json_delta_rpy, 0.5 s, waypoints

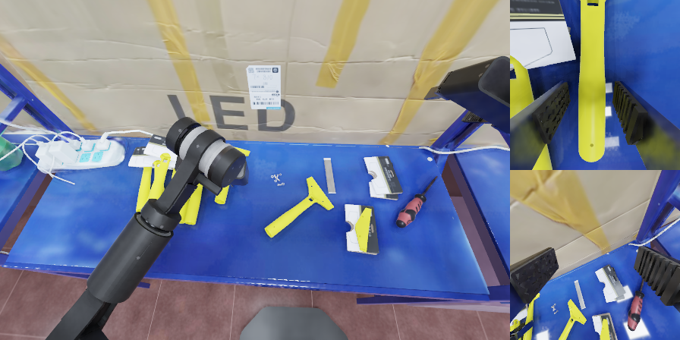R 588 -207 240, 69 -3 -73, -37 -88 -31, 79. L 533 248 27, 26 -3 -97, -10 -99 1, 43. Camera 252 139 559, 51 5 -86, 3 -100 -3

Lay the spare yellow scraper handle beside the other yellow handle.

{"right": {"position": {"x": 0.0, "y": -0.1, "z": 0.0}, "grip": 1.00}, "left": {"position": {"x": -1.8, "y": 0.9, "z": -6.0}, "rotation": {"roll": 0.0, "pitch": 0.2, "yaw": 0.1}, "grip": 0.28}}
